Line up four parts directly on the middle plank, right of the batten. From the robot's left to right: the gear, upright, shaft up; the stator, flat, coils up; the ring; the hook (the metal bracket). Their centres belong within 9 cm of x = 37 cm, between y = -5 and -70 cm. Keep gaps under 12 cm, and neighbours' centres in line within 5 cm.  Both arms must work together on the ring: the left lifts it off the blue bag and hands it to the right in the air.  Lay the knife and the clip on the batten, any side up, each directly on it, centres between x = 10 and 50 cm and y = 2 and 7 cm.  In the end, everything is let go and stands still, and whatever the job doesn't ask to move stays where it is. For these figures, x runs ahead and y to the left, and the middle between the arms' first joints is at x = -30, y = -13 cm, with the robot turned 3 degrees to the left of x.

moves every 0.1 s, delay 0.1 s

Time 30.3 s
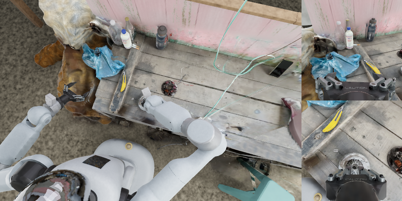C577 R493789318486594530591500542021e551655252 L400758333547555569583500444101e317713205

R498498502
hold
hold
hold
R501500514 L500505511500499500467
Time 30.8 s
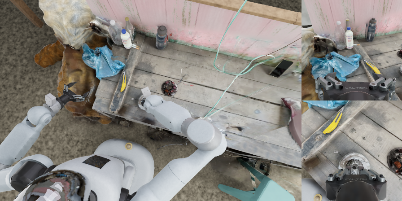C577 R493789319486594530591501542021e550655252 L400758333547555569583500444101e317713207

R503500527 L499510523499498500467
R506499537 L497514529498497501476e489490539
R508501537 L496516530498496502493e488484543
R507502536 L496516530499497502500
